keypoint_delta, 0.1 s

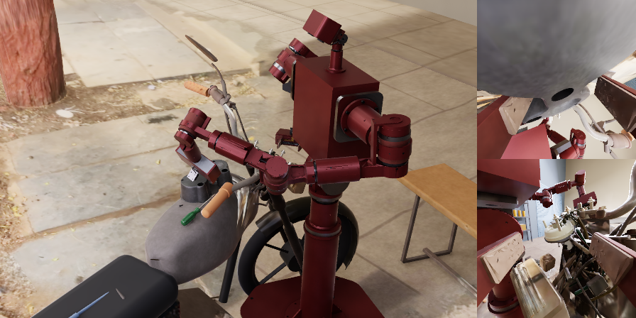R 194 1027 2045, -30 -13 -95, -95 0 30, 74. L -110 969 1725, 17 76 62, -75 -30 58, 66. Camera 1980, 0 47 88, 100 0 0

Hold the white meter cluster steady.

R500500500500500500500500500 L499503501504501498498497504
